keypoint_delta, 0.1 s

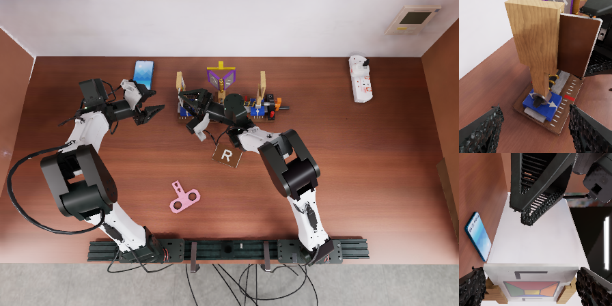R -144 735 421, -93 0 36, 0 -100 -1, 65. L -236 743 427, 77 39 51, 52 9 -85, 51. Camera 903, 0 95 31, 100 0 0

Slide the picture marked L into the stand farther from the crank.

R500500508501496501501505501 L500500500503500496498500503
